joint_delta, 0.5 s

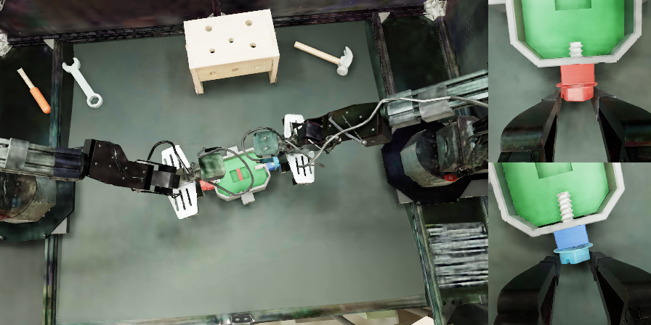R joints -7 1 46 9 21 -16, 28 -119 30, -1 39 -92, 100 4 1, 25. L joints -5 10 34 13 26 -28, -12 72 27, 7 -35 -93, -98 -20 0, 27. Camera -172 -24 810, 26 -2 -97, -9 -100 -1

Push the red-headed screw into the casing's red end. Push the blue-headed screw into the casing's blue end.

R500499501503497500522 L499499503504496496521
